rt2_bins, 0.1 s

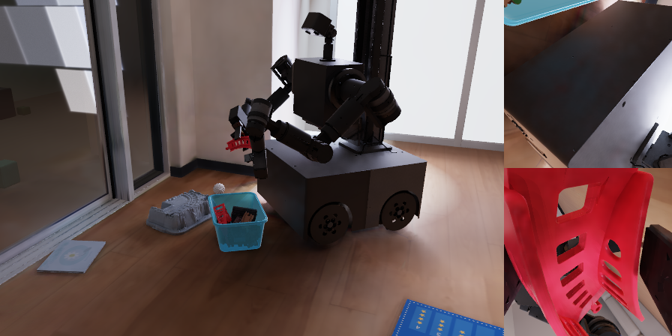R 414 86 443, 38 87 -31, -57 -5 -82, 52. L 400 268 408, -33 -68 -65, -16 -64 75, 86. Camera 944 1683 950, -32 -88 -34, -94 34 0

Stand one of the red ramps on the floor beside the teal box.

0 128 128 128 128 128 128 118 128 114 139 100 129 125 0
